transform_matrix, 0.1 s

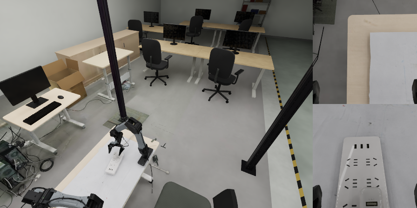R 242 -163 104, -18 83 -54, 98 21 0, 98. L 301 387 273, 55 0 -83, 1 -100 0, 97. Camera -471 411 1338, 35 -70 -62, -90 -44 0
right matrix: -0.108 0.978 -0.177 0.242 0.524 0.207 0.826 -0.163 0.845 -0.003 -0.535 0.104; gripper: 0.098
left matrix: 0.834 0.007 0.551 0.301 0.008 -1.000 0.000 0.387 0.551 0.005 -0.834 0.273; gripper: 0.097

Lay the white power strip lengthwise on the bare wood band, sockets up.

right matrix: -0.112 0.976 -0.184 0.234 0.524 0.216 0.824 -0.166 0.844 -0.005 -0.536 0.083
left matrix: 0.834 0.006 0.551 0.302 0.008 -1.000 -0.001 0.386 0.551 0.005 -0.834 0.273; gripper: 0.098
